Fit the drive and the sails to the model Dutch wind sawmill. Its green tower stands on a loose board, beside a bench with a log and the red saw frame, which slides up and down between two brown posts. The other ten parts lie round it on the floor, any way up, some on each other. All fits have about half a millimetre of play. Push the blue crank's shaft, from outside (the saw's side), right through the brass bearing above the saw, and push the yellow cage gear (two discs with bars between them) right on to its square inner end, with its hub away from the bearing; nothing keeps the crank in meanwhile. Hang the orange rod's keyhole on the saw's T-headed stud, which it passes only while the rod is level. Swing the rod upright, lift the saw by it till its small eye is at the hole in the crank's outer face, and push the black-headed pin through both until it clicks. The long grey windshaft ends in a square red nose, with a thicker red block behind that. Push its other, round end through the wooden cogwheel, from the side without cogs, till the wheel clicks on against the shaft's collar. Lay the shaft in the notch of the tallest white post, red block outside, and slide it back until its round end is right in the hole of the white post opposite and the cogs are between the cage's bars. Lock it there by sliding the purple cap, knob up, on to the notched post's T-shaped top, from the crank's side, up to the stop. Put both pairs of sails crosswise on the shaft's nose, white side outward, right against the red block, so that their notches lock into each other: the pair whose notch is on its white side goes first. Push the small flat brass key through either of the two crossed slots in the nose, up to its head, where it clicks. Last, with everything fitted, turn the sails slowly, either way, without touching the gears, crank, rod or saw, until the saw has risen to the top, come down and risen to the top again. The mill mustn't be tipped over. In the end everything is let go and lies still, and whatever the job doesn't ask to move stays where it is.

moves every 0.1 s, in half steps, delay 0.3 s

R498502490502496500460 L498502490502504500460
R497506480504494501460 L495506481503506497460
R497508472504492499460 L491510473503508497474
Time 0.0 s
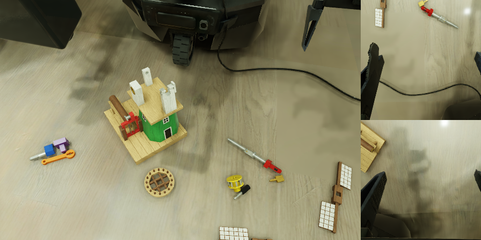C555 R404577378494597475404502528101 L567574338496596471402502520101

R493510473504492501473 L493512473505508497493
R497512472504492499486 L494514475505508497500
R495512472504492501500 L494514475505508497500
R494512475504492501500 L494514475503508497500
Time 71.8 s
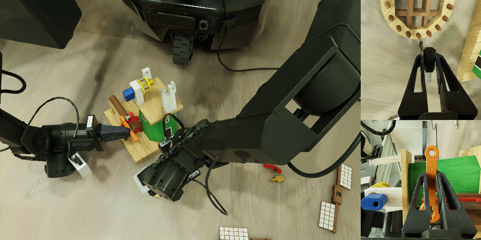C555 R469636336600501508499600500010 L497651320486597522443474578013

R503500503
R505500503
R503500503
R503500503
R505500503
R507500502
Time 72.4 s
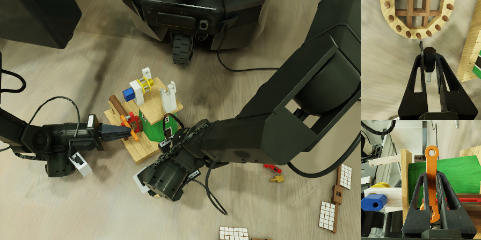C555 R470636336600501508499600500010 L497651320486597522443474578013

R507500504
R508500506
R508502508
R508500508
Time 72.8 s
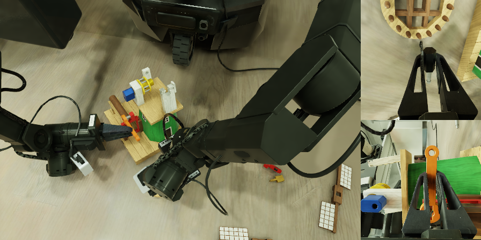C555 R470636336600501508499600500010 L497651320486597522443474578013

R511500510
R513500509
R500500500500500500490
hold
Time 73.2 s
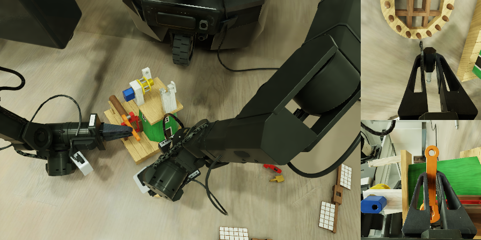C555 R470635336600502508498600500010 L497651320486597522443474578013

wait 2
R501502506
R500502506
R501500504
R502498501
R504500501
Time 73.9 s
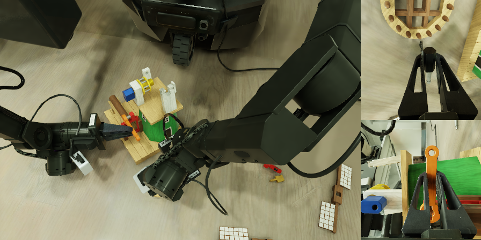C555 R470635336600502507498600499010 L497651320486597522443474578013

R504502499
R502506500
R500506500
R501506504
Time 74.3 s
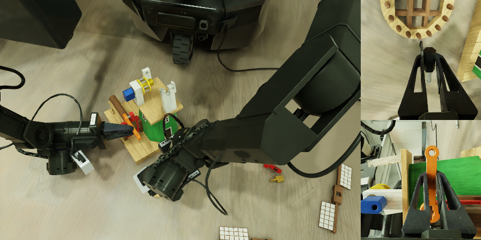C555 R471635337600501508499600500010 L497651320486597522443474578013

R500504506
R500502506
R499502504
hold
